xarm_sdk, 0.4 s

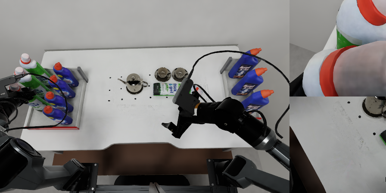R 187 -72 280, 31 55 -78, 87 -50 -1, 92. L 325 551 204, 72 26 -65, 34 -94 0, 65. Camera -11 7 862, 41 2 -91, -2 -100 -3
right.set_servo_cartesian([186.6, -72.4, 279.9, -179.3, -39.0, 59.6])
right.set_gripper_position(785)
left.set_servo_cartesian([325.3, 550.7, 204.2, -179.7, -49.7, 19.5])
left.set_gripper_position(554)

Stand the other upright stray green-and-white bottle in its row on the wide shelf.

right.set_servo_cartesian([186.6, -72.4, 280.0, -179.3, -39.1, 59.6])
left.set_servo_cartesian([326.6, 547.3, 201.7, -181.2, -49.8, 20.2])
left.set_gripper_position(783)
